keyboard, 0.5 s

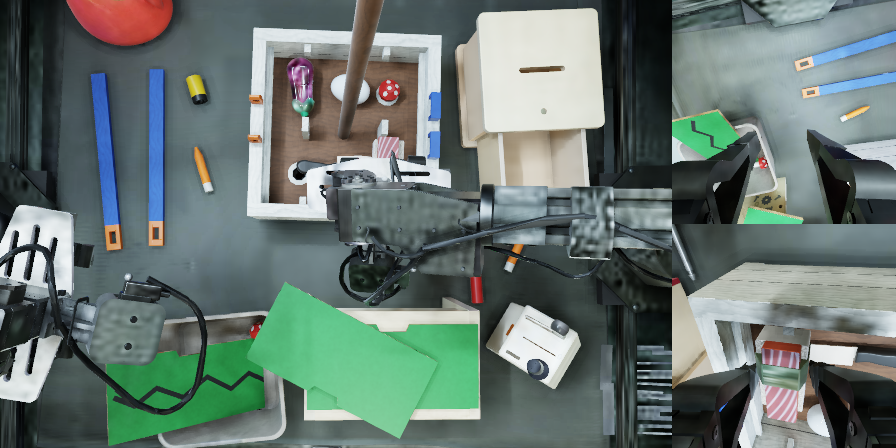R 80 602 85, 22 94 26, -98 21 5, 40. L -240 493 -47, 0 100 0, 18 0 98, 42. Camera 701, 3 100 3, 100 -3 0

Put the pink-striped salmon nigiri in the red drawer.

R> a1 r16 s2 x40
